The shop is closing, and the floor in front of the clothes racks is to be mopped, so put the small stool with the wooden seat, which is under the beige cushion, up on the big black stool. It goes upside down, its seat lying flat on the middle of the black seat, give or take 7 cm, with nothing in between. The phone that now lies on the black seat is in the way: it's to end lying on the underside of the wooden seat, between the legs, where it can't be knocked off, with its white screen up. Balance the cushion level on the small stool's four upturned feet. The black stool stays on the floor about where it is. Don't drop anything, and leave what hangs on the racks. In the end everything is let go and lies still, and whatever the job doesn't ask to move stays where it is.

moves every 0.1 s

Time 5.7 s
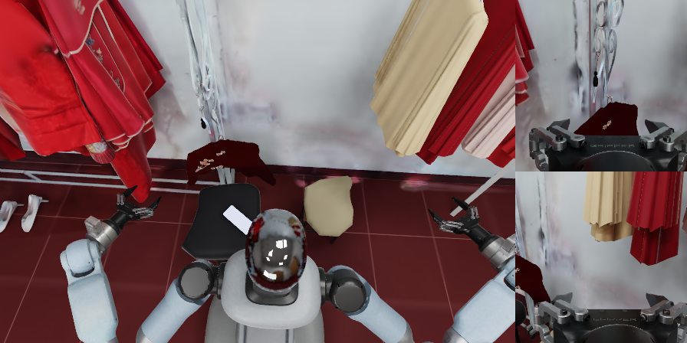C560 R652737353460527587591501542104e622757231 L400741369545526585589498454104e395747224

R501512508499501496500 L506507504500503501500
R503523516498503493500 L511514508500507503500
R501528519498503492500e499490492 L514518509499508503495e485484509
R500528519498502492500e500486491 L513518509499508502495e486483509
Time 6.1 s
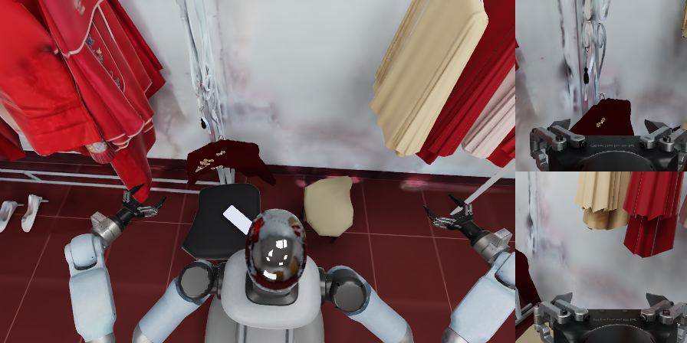C560 R653745359466532589592492538104e622756230 L405746372552528581584502446101e392744227

R499533518496502492500 L513520508499508503493
R499531519496502492500 L513520508499508503500
R498529518496502492500 L513519508499508503495
R498529518497502491500 L513519508499508503500
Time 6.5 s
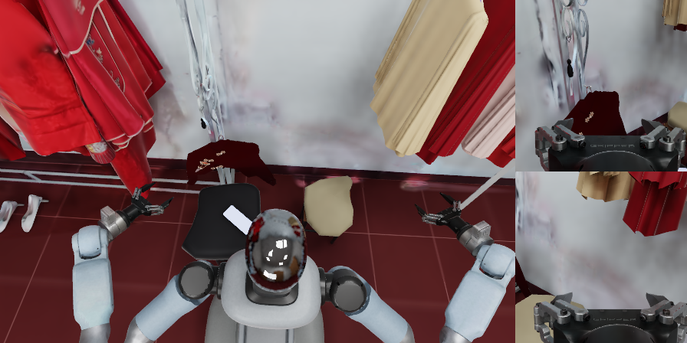C560 R654758367475540588592483534104e622754230 L410753375559531574577505436095e386741233

R498530517497502491500 L513519507499508503495
R497530517497502491500 L513519507499508503500
R496529518497502491500 L513519507499508503500
R496529517497502491500 L513520506500509503500
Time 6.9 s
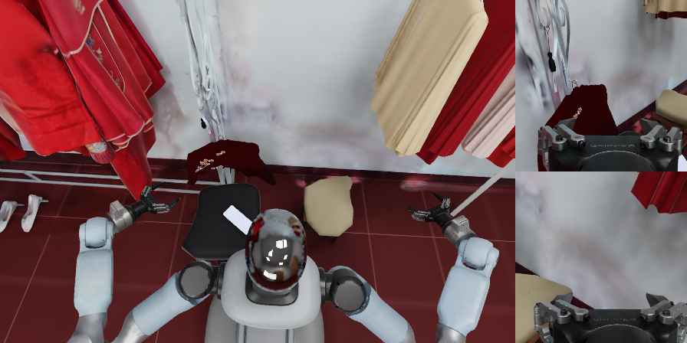C560 R655771374485547587591471531104e623754230 L416761378566534567568509427091e380740240

R495529517497501491500 L513520506500509504500
R494530516497501491500 L512520506499508504500
R494531516497501490500 L513520506499508504500
R493531515498501490500 L513521505499509504500
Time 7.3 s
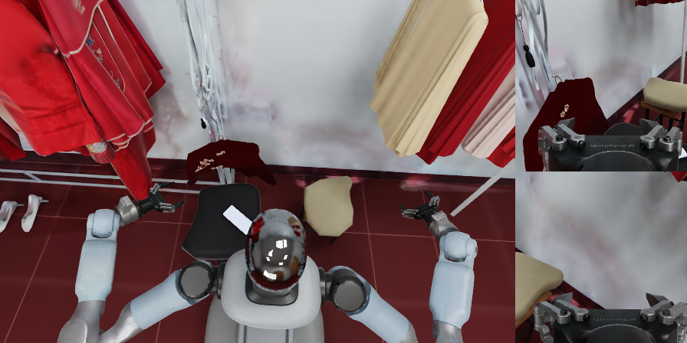C560 R654783381495552585587459529104e624753231 L422769381572539558558513419091e375738248

R492531513498501489500 L513520505499509504500
R491532512498501489500 L512520505499509504500
R490532510498501489500 L512521504499509504500
R490534508498501489500 L512521504499509504500
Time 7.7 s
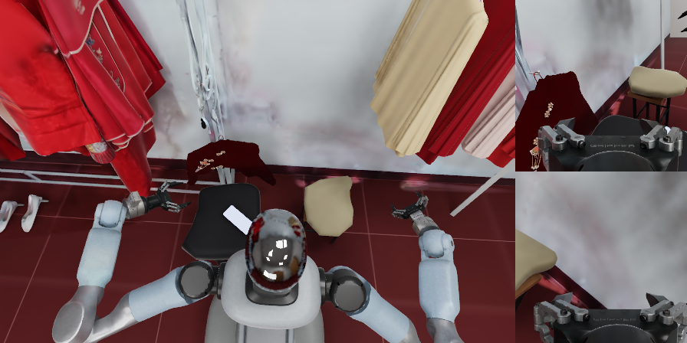C560 R653796385507553584579445528104e625752232 L427776383576544547546515412091e370735258

R489534505499501488500 L512521504499509504500
R487535502499500488500 L512521504499509505500
R486535499499500489500 L512521504499510505500
R486534497500500488500 L513521504499510505500
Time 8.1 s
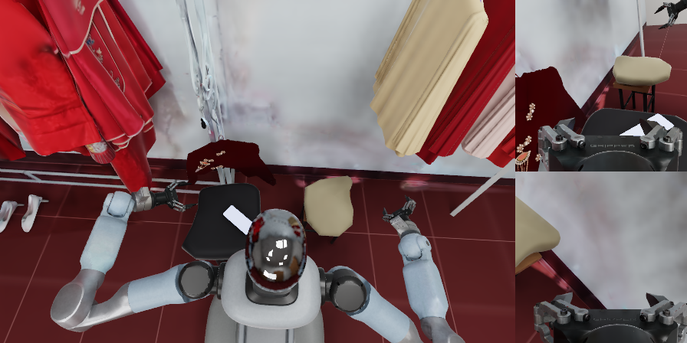C560 R650810386519551584568431527104e626752233 L432784385579549536532518407091e367732269

R485533493501499488500 L512522503499510506500
R484532490501498489500 L512521503499510506500
R484530487501499489500 L511521503499510505500
R483529486502499489500 L511521503499510505500
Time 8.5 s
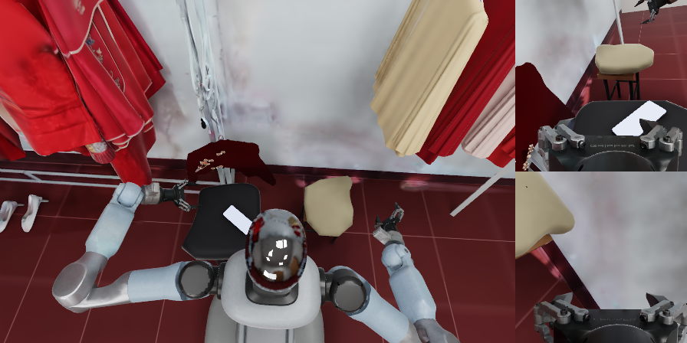C560 R644822382527544586553419525104e625753232 L438793386579556524516519403091e365730282

R482528484502498490500 L511522502498511506500
R482527482502497491500 L512521502499511506500
R482525481503497491500 L511521503499511506500
R482524480503497492500 L510521503499510507500
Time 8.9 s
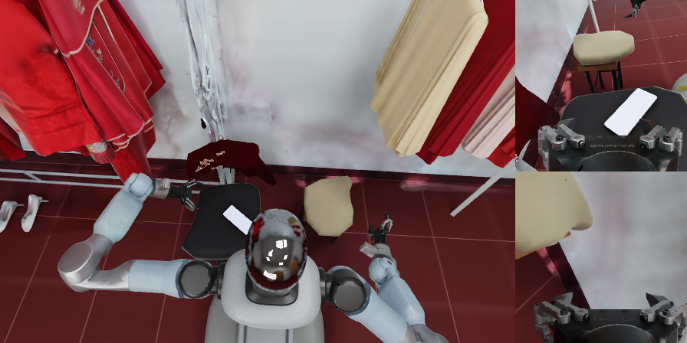C560 R637831374529536589539411523104e622756230 L443801387577563511498519402091e365727296

R480523480503497493500 L510520503499510507500
R479520480504497492500 L510519502499511506500
R477519480504496493500 L509519502499511506500
R477519480504495494500 L509519502499511506500
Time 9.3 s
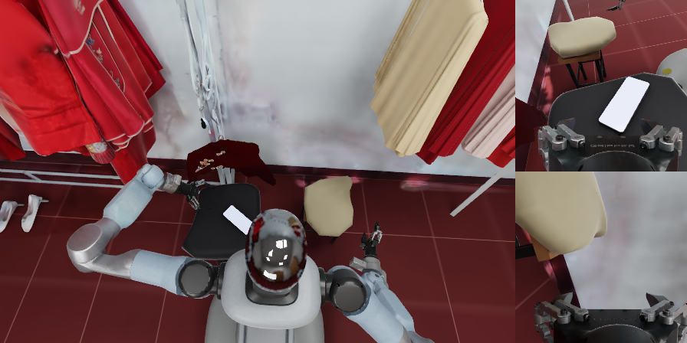C560 R628838367527526593527406519104e617760226 L447808388571570498481517403091e367725309

R476517481504495494500 L509519501499511506500
R475517481503496494500 L509519501499510507500
R474515482504495495500 L508519501499510507500
R474514483504494495500 L508518501499511506500
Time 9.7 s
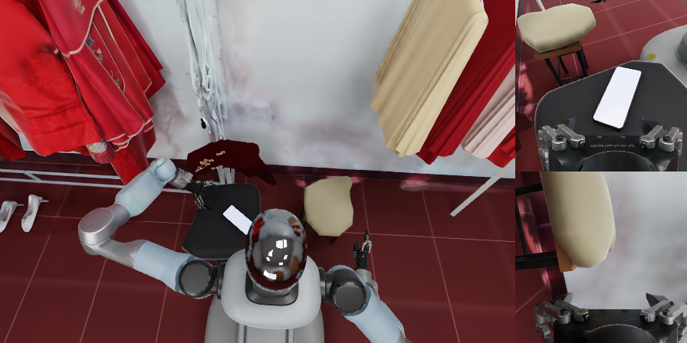C560 R617843359522518596517402514104e612764224 L451815389563576487464514408091e372724322

R474514484504494495500 L507518502499511506500
R472513485505494495500 L507517502499511507500
R471513487504494496500 L508516501499511507500
R471514488504494496500 L508516501499510506500
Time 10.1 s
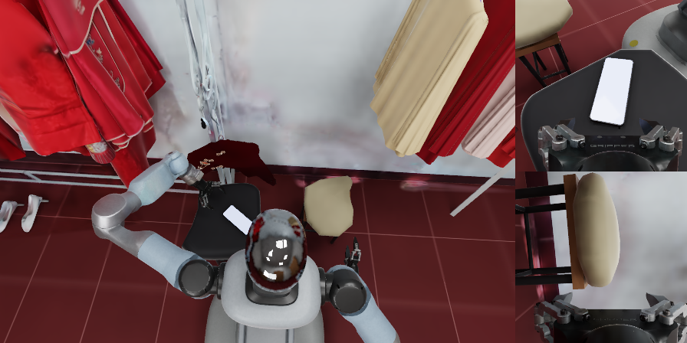C560 R605847353513509599509401508104e608769224 L455822390553582477449509415091e378724334

R473511491504493496500 L506515501499509506500
R478511493503494497500 L504513501499508505500
R483508495503496498500 L504510501499507504500
R490505497 L501506500499504503500e509495512
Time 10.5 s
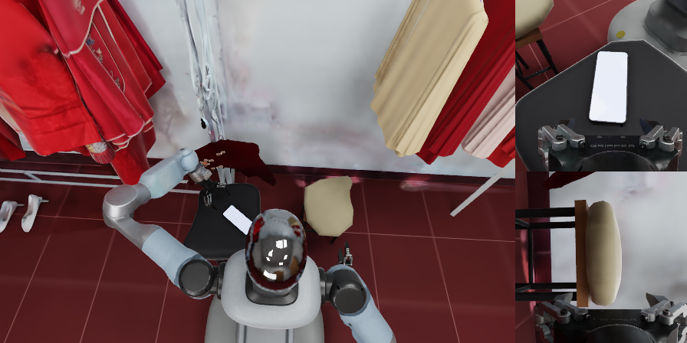C560 R596850351506504600505400504104e605773225 L457826390545584470439504421091e383724342

R491504498501498499500 L501505500499503502500e508494509
R490503499502497499500 L501504501500503502500
R490504499501498499500 L502504501500503502500
R492503499501498499500 L501503501500503502500
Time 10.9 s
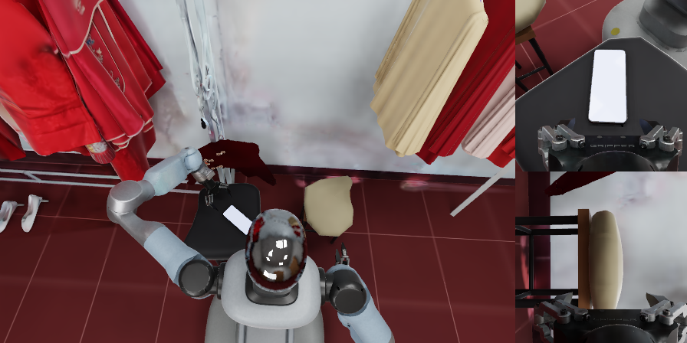C560 R592852350503502600503400502104e604775225 L458828390541585468436502423091e386723345

R493502499 L500503501
R494503500501498499500 L500503500500502501500
R494502500 L500504499e506494506
R495502500 L501503499500502502500e507492507
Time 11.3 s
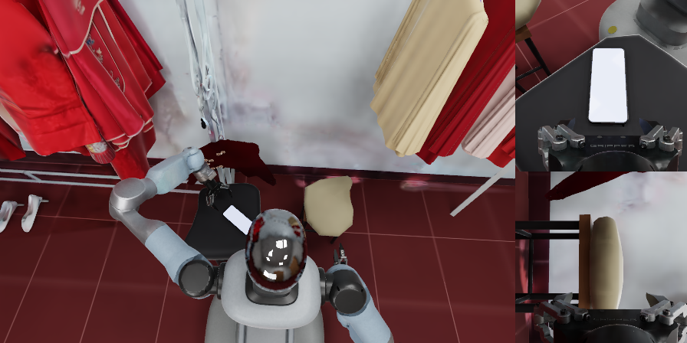C560 R590852350501501600502400501104e604776226 L458829390539586467434501425091e388722347

R494502499501499500500 L500502501
R496501500
hold
hold
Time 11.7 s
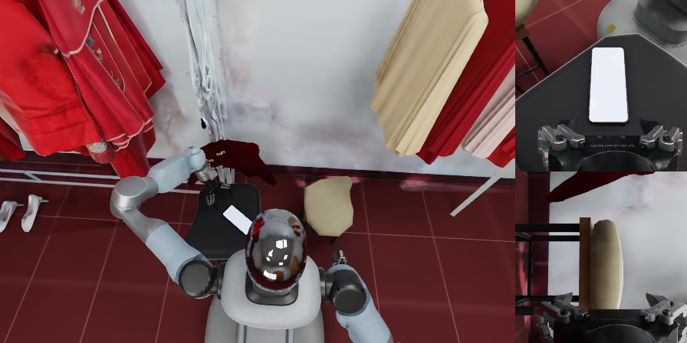C560 R589853350500500600502400500104e603777226 L458829390538586467433501426091e389721348

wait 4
R500499512 L509504490
R501498524 L519508480499501500500
R502496531 L525509472
R502497531 L525510472
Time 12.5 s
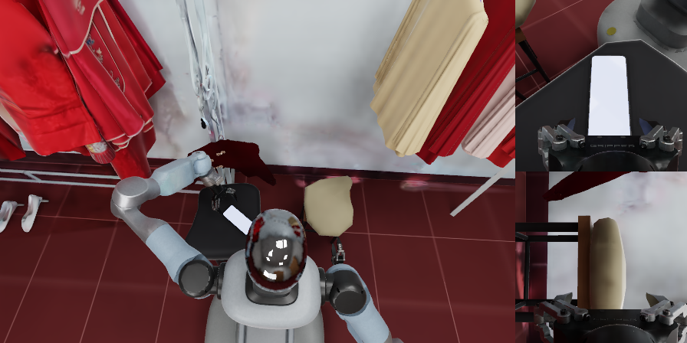C560 R589853359500500600502400500104e604780229 L465832384538587467434500425091e389721348

R501497519 L515505481
R501498517 L512506484
R501501520 L513508486
R501498520 L512507485
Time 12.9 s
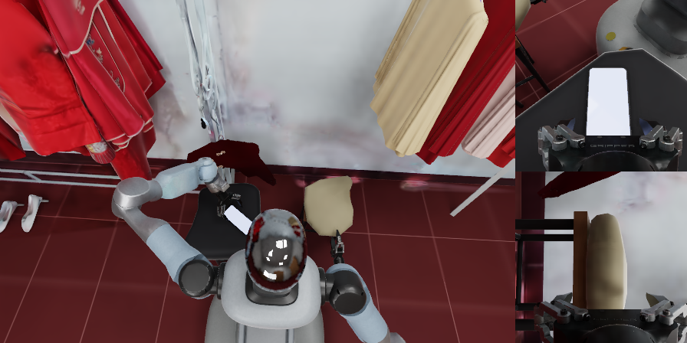C560 R589852367500500600502400500104e604784233 L471835378538586466433500426091e390722349

R500499515 L508507490
R500501512 L505507493
R501500511 L504507493
R500501509 L503506494
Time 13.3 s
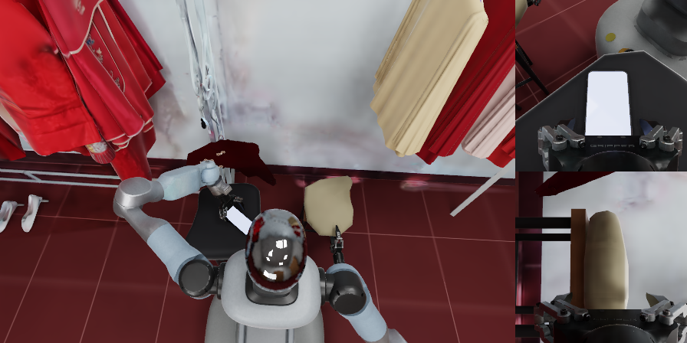C560 R589852372500500600502400500104e604786236 L473838376538586466433500426091e390723350

R500500507 L502504495
R500500505 L502503496
R500500505 L502503496
R500500506 L502504496
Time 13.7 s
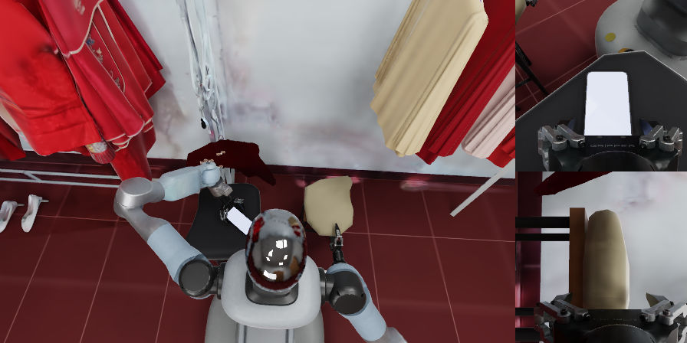C560 R589852374500500600502400500104e603787237 L473839376538586466433500426091e391724350

R500501506 L502504496
R501501505 L502504496
R500501503500500499460 L501502497500500500460
R500500501500500499460 L501501497500500500460
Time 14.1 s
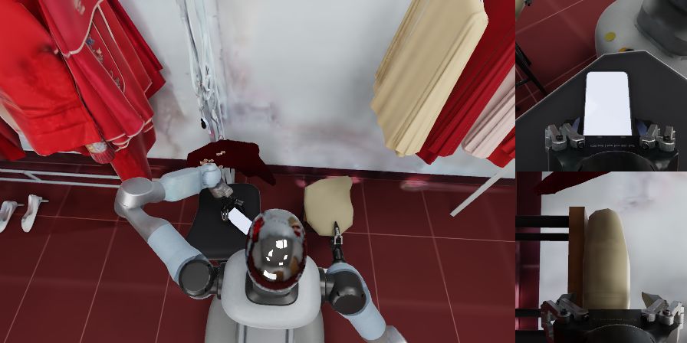C560 R589852376500500600501400500084e603787238 L474840375537586466433500426075e391724350

R501501500499500500460 L501500498499500500460
R501500500500500500460 L500500498499500500460
R501498500501500500460 L500500499500500500460
R500496500501500500460 L501500499500500500460
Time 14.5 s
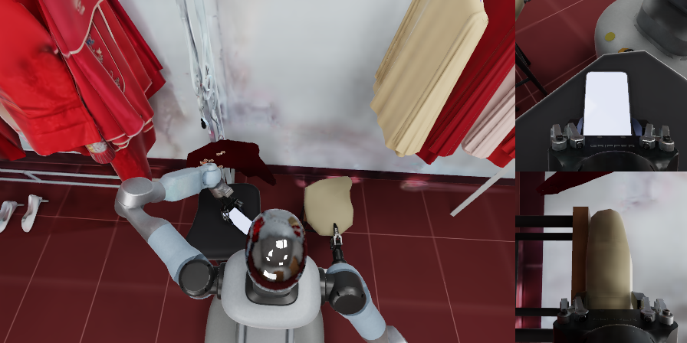C560 R589853375500501600501400501060e603787238 L474840375537586466433500426070e391724350

R500496501501500500460
R500497501501500500460
R501498501
R501498501
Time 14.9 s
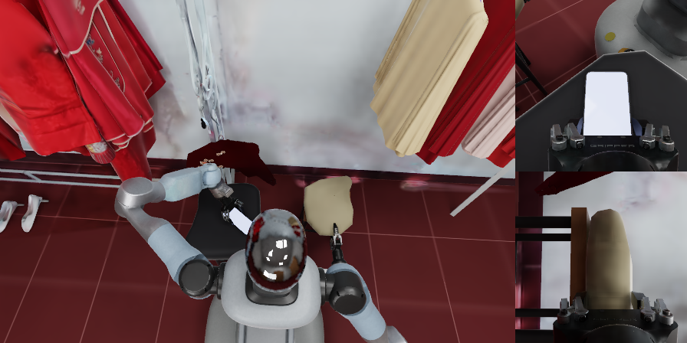C560 R589853375500500600501400500060e604787237 L474840375537586466433500426070e391724350

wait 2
R501484501 L501490496
R500470501 L503480494500499500490
R498463500 L508481488500495499490
R494463500500497500490 L512487482501493499490
